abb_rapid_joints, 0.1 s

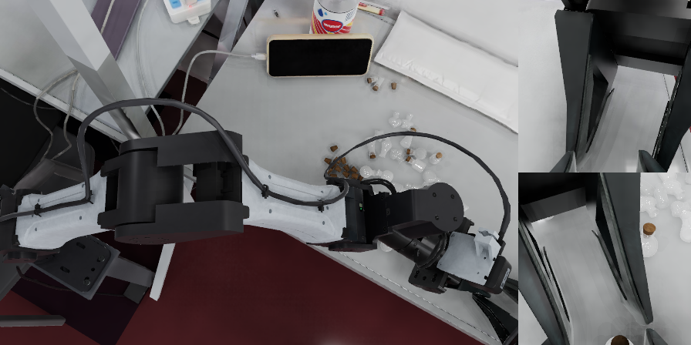R joints -31 105 43 -49 -60 -112, 244 -285 41, 28 84 -46, 94 -34 -4, 38. L joints -60 138 88 26 26 13, 249 -267 57, 4 -93 -37, -100 -3 -3, 29. Camera 58 -22 795, 23 13 -96, 49 -87 0
T_ROB_R: MoveAbsJ [-30.7,104.6,42.6,-49.3,-60.0,-111.8], vmax, fine, tool0;
T_ROB_R: g_MoveTo 37.9;
T_ROB_L: MoveAbsJ [-59.9,137.9,87.7,25.6,25.7,12.7], vmax, fine, tool0;
T_ROB_L: g_MoveTo 28.9;

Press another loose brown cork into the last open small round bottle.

T_ROB_R: MoveAbsJ [-30.7,99.1,45.7,-56.9,-62.0,-112.2], vmax, fine, tool0;
T_ROB_R: g_MoveTo 49.5;
T_ROB_L: MoveAbsJ [-58.6,128.5,83.9,22.9,26.3,13.1], vmax, fine, tool0;
T_ROB_L: g_MoveTo 49.5;
